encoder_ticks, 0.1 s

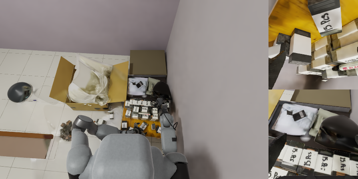R joints -72 81 31 100 4 -35 -10, 534 -219 250, 79 11 -61, 14 -99 1, 100. L joints 17 -69 90 -88 111 -1 35, 298 -105 96, 41 -55 -73, 79 62 -2, 100. Camera 47 -34 1469, 43 2 -90, 1 -100 -1
1234,2966,2406,3184,2089,1654,1938,100,2247,1262,3072,1049,3308,2038,2450,100

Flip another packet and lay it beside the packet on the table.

1234,2966,2406,3184,2089,1654,1938,100,2191,1276,3100,1038,3349,2032,2357,100
